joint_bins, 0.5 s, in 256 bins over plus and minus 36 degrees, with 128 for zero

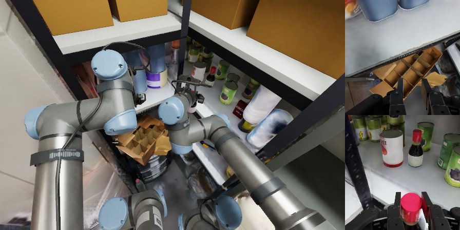R joints 109 -109 121 -157 -128 23, 460 -107 527, 80 -38 -46, -43 -90 0, 29. L joints -76 -57 -106 -81 88 5, 372 172 531, 44 6 -90, 13 -99 0, 26. Camera -70 18 998, 64 -4 -77, -2 -100 3

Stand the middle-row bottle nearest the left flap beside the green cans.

73 192 67 136 127 137 1 128 128 128 128 128 128 77
